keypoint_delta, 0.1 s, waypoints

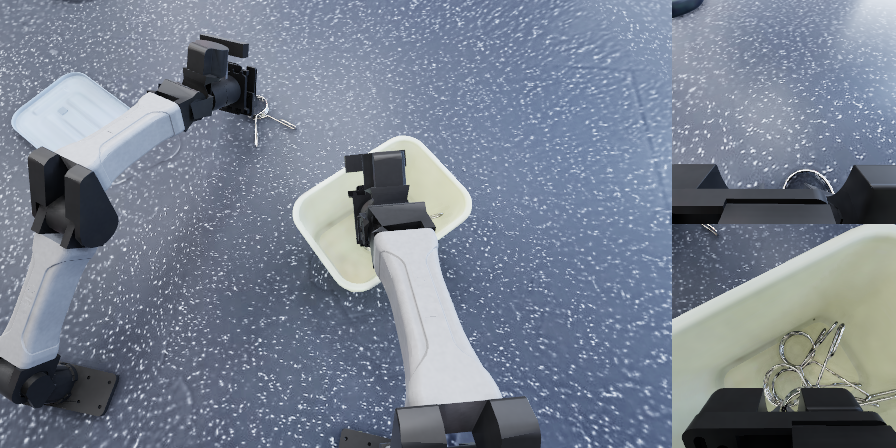R 61 636 228, -5 88 47, 99 0 11, 5. L -222 698 587, 23 62 75, 96 0 -29, 45. Camera 717, -1 93 37, 100 1 0

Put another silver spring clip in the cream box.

R495499505503496508492496507 L500500499505498500496499502
